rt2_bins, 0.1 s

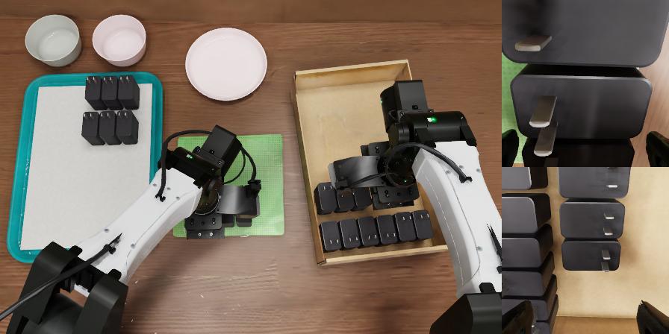R 339 -230 133, -1 -1 -100, 99 13 -1, 67. L 301 83 53, -2 1 -100, -100 -4 2, 82. Camera 149 2 877, 28 0 -96, 1 -100 1

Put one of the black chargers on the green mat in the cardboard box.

0 128 128 128 128 128 128 71 129 129 139 128 128 129 28
